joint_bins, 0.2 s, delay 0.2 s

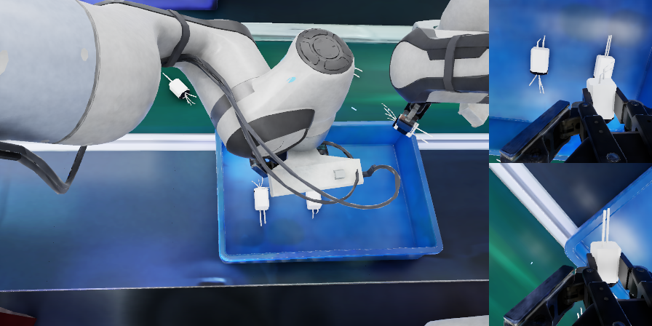R joints -6 -1 3 -144 -1 141 -53, 454 -373 125, -3 -2 -100, -77 64 1, 27. L joints -16 16 -39 -123 17 135 -74, 342 -112 134, 2 1 -100, -16 99 1, 27. Camera 0 7 857, 45 -6 -89, -3 -100 5

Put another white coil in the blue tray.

126 114 134 114 131 128 172 1 122 140 136 128 139 138 121 0
